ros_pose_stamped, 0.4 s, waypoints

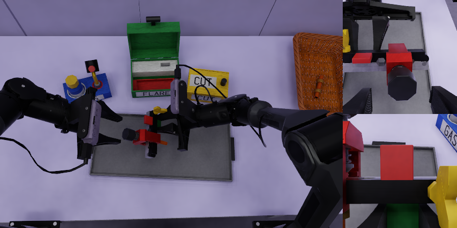R 289 -1 100, 2 85 -53, 100 0 2, 26. L 240 99 189, -1 -76 -65, -100 2 -2, 50. Camera -4 -6 855, 39 -4 -92, -1 -100 4
right_pose: {position: {x: 0.2891, y: -0.0012, z: 0.0999}, orientation: {x: -0.615, y: -0.621, z: -0.351, w: 0.335}}
right_gripper: {position: 0.0259}
left_pose: {position: {x: 0.2404, y: 0.0986, z: 0.1890}, orientation: {x: 0.633, y: -0.652, z: 0.297, w: 0.293}}
left_gripper: {position: 0.0503}

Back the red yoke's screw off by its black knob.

right_gripper: {position: 0.0006}
left_pose: {position: {x: 0.2388, y: 0.0715, z: 0.1681}, orientation: {x: 0.638, y: -0.646, z: 0.301, w: 0.292}}
left_gripper: {position: 0.0502}
